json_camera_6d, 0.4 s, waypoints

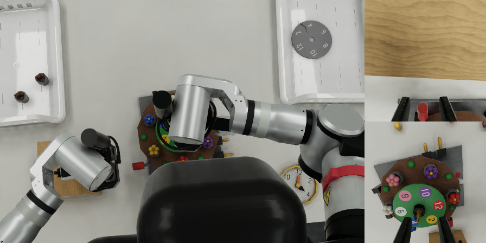R 12 21 1023, -1 19 98, -3 98 -19, 35. L -182 117 1091, 10 17 98, -16 -97 18, 37. Camera 1181, 0 -19 -98
{"right": {"position": [0.012, 0.021, 1.023], "rotation": [0.999, 0.034, -0.002, -0.034, 0.981, -0.191], "gripper": 0.035}, "left": {"position": [-0.182, 0.117, 1.091], "rotation": [-0.981, 0.178, 0.072, -0.162, -0.970, 0.182], "gripper": 0.037}}

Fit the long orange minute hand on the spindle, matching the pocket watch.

{"right": {"position": [0.071, 0.051, 1.037], "rotation": [0.875, -0.475, 0.092, 0.483, 0.860, -0.166], "gripper": 0.035}, "left": {"position": [-0.182, 0.117, 1.091], "rotation": [-0.981, 0.178, 0.072, -0.162, -0.970, 0.182], "gripper": 0.038}}
